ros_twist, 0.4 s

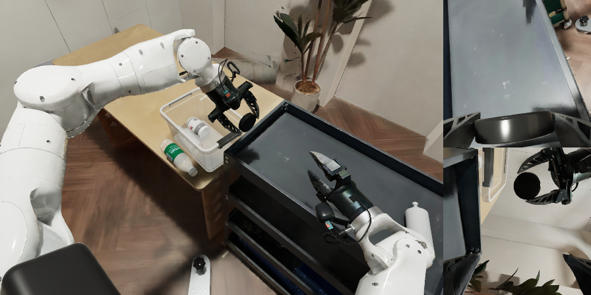R 557 50 270, 33 94 -6, -12 11 99, 74. L 558 277 260, 30 -50 -81, -87 20 -45, 58. Camera 113 -67 816, 45 46 -77, 70 -71 -1

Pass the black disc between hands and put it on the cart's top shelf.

right_twist: {linear: {x: -0.047, y: 0.215, z: 0.010}, angular: {x: -0.15, y: -0.59, z: 0.46}}
right_gripper: {position: 0.074}
left_twist: {linear: {x: -0.030, y: -0.101, z: 0.015}, angular: {x: 0.21, y: -0.18, z: -0.93}}
left_gripper: {position: 0.043}
